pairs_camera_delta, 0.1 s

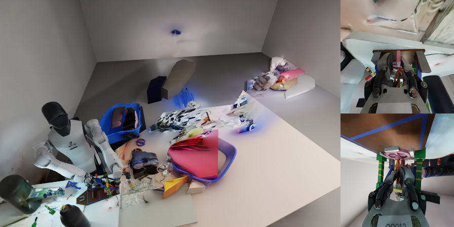R -621 680 1612, 70 55 45, -3 -61 79, 7. L -510 691 1657, -15 81 57, 36 59 -73, 20. Camera 1658, 0 -78 -62

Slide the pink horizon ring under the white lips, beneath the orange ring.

R: position x=+0 y=+0 z=+0 grip=-7 | L: position x=+6 y=-16 z=-13 rotation rx=-0.3 ry=+0.3 rz=-0.4 grip=+1
